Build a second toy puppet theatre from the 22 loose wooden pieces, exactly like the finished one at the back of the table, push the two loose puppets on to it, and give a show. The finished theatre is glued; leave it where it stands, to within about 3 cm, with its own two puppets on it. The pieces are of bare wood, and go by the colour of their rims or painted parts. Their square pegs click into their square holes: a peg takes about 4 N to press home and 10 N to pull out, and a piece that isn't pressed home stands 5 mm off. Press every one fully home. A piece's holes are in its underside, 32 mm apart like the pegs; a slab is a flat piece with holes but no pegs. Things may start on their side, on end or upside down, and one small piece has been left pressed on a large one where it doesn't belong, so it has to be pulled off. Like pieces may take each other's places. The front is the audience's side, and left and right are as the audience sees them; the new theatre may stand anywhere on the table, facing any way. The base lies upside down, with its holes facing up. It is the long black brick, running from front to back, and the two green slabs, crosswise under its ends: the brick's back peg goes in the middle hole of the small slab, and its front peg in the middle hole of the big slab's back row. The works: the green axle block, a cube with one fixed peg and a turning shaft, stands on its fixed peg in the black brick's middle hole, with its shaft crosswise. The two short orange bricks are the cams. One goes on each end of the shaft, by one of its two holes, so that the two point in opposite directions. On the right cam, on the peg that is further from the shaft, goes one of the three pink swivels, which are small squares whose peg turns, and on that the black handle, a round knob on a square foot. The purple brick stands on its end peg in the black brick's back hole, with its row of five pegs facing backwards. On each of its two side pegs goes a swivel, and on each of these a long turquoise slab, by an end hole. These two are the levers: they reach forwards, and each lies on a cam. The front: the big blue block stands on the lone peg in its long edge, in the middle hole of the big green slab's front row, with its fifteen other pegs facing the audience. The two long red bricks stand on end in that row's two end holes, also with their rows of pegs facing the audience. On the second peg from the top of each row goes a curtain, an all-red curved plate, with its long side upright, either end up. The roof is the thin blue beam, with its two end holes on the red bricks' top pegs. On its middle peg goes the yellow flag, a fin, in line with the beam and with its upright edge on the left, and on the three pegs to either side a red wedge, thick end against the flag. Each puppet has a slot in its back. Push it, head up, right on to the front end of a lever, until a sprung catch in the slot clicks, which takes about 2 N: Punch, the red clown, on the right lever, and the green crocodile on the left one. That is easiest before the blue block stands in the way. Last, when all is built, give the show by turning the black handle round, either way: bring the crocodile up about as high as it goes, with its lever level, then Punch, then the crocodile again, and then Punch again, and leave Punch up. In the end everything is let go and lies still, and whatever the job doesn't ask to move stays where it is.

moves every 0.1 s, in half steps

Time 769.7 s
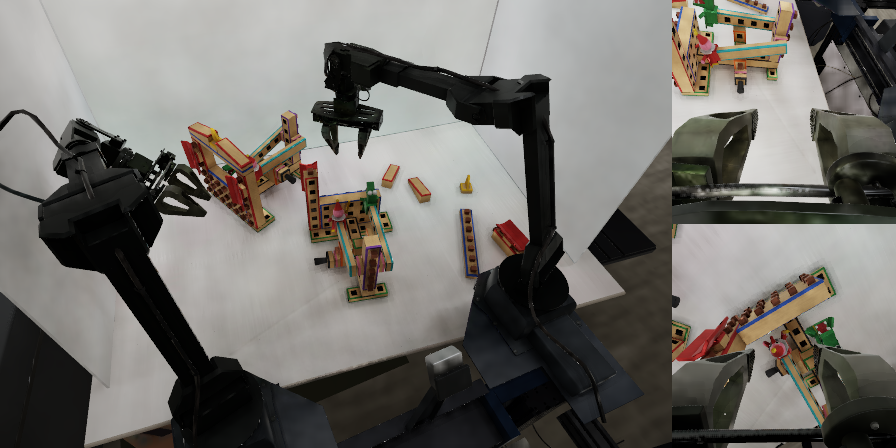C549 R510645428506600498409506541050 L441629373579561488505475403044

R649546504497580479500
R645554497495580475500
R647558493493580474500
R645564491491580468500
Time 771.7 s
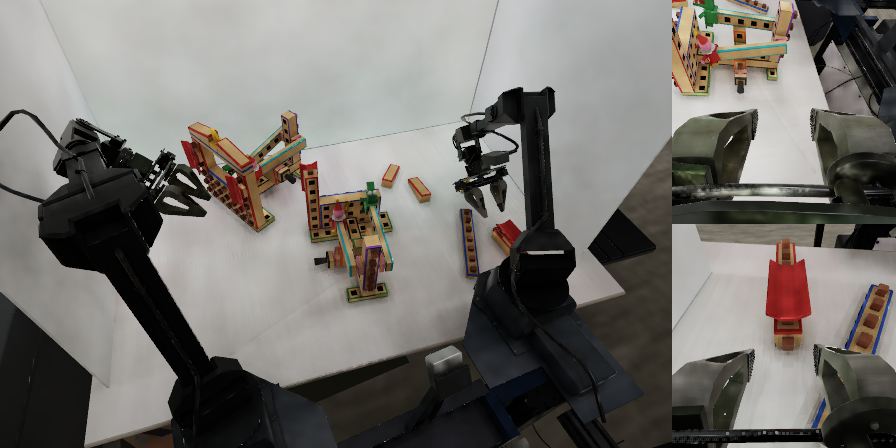C549 R605692424533553422593499538050 L441629373579561488505475403044

R509512468492502497500
R506506474490502498500
R506504476490500498500
R506502479490500498500
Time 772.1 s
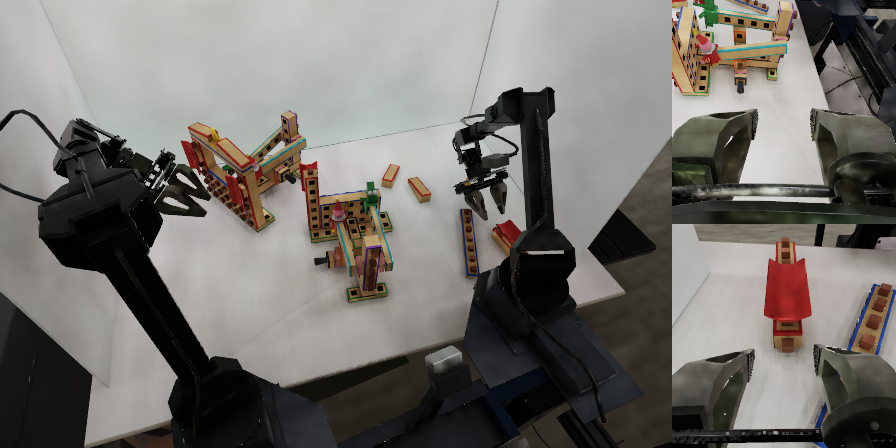C549 R605694422533552421592499538050 L441629373579561488505475403044

R507502478490502498500
R504502483493502498500
R504502489
R503500495
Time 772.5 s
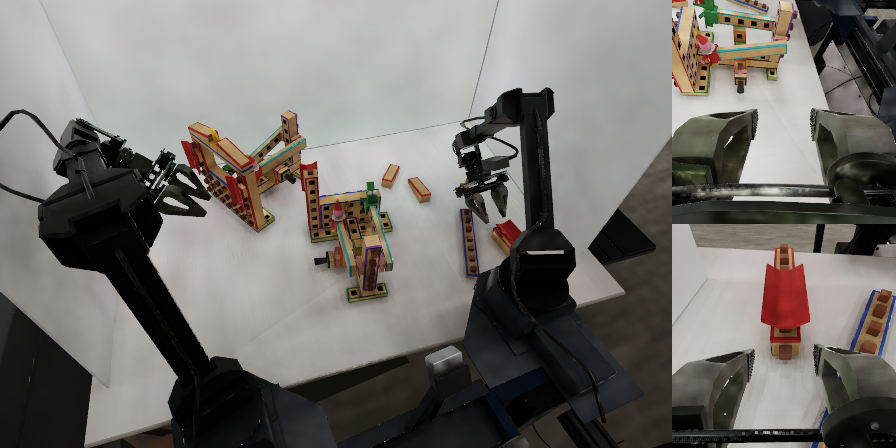C549 R605694420534550420592499538050 L441629373579561488505475403044

R502500496
hold
hold
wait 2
R508512491503498500500
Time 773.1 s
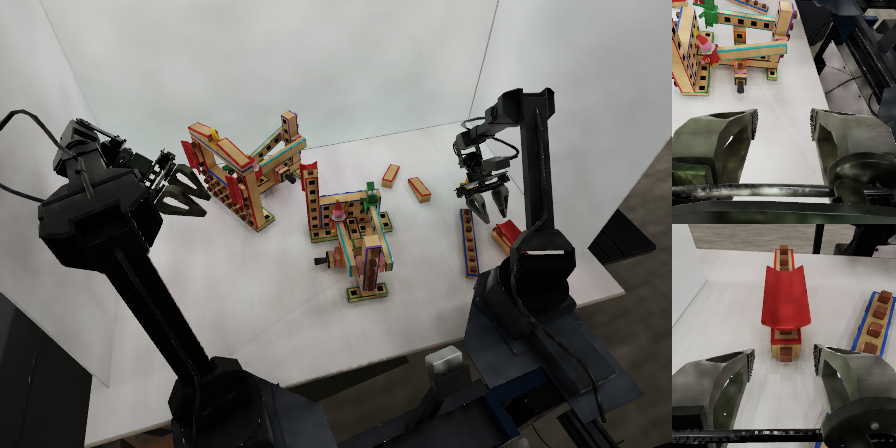C549 R606694419533549419593499538050 L441629373579561488505475403044

R514522480504498502500
R518528469
R518528463
R514520461
